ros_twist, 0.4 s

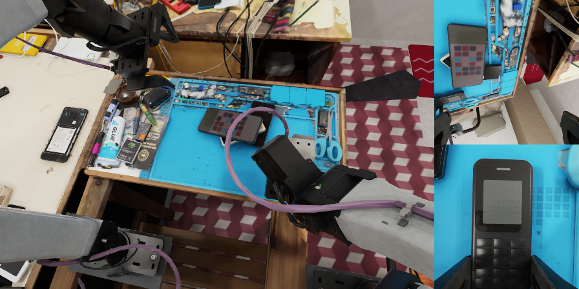R 207 -89 34, 41 2 -91, 1 -100 -2, 45. L 348 169 216, 32 -43 -84, 94 6 32, 88. Camera 51 -2 560, 37 14 -92, 17 -98 -8

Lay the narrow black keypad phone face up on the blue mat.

right_twist: {linear: {x: -0.001, y: 0.000, z: -0.004}, angular: {x: 0.00, y: 0.00, z: 0.01}}
right_gripper: {position: 0.033}
left_twist: {linear: {x: 0.000, y: 0.000, z: -0.001}, angular: {x: 0.01, y: 0.01, z: 0.00}}
left_gripper: {position: 0.089}
